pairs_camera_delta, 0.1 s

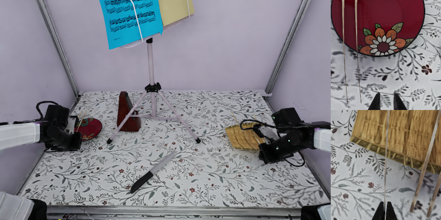R 366 179 700, -12 49 86, 96 -15 22, 1. L -366 147 764, 0 36 93, 100 -4 1, 17. Camera 663, -2 -76 -65

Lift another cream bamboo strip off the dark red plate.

R: position x=+11 y=-5 z=+6 rotation rx=+1.0 ry=+4.3 rz=+1.7 grip=-1 | L: position x=-16 y=-5 z=+4 rotation rx=-2.2 ry=-0.9 rz=-0.7 grip=-1
